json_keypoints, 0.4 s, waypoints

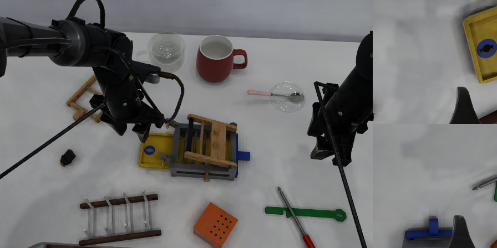R 322 -231 153, 1 11 -99, -100 4 0, 40. L 365 106 92, -6 -8 -100, -33 -94 9, 41. Camera 8 -16 694, 54 3 -84, 5 -100 0
{"right": {"points": [321.3, -244.0, 272.5, 351.9, -232.6, 153.3, 292.2, -230.1, 153.1]}, "left": {"points": [372.1, 115.0, 211.6, 355.1, 77.2, 94.9, 375.5, 134.7, 89.3]}}

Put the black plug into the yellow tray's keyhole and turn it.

{"right": {"points": [317.8, -245.3, 274.1, 347.9, -234.1, 154.6, 287.5, -232.2, 154.8]}, "left": {"points": [371.9, 175.8, 199.1, 342.1, 153.3, 80.9, 375.4, 205.8, 78.8]}}
